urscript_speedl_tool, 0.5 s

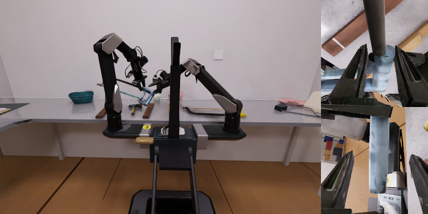R -70 209 1040, -84 27 -47, 0 87 49, 63. L -129 197 1043, 17 91 39, 56 -41 72, 30. Camera 389, 0 31 95, 100 0 0

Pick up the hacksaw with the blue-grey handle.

speedl(in_tool([-0.001, -0.005, 0.071, 0.02, 0.00, -0.01]), a=5) # right
rq_move(75) # right
speedl(in_tool([0.000, 0.000, 0.000, 0.00, 0.00, 0.00]), a=5) # left
rq_move(255) # left
